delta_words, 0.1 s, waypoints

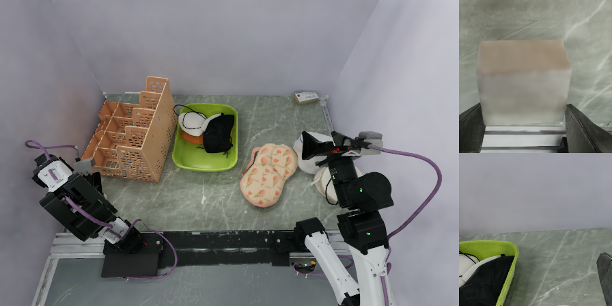R 264 527 384, -15 -20 97, 96 20 19, 90. L -462 888 320, 7 98 18, 98 -10 16, 51. Camera 957, 3 85 52, 100 -4 0

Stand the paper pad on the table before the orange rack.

R right 0 tipaway 0 L right 3 down 22 away 6 tipaway 1 ccw 1 tipright 2 close 41
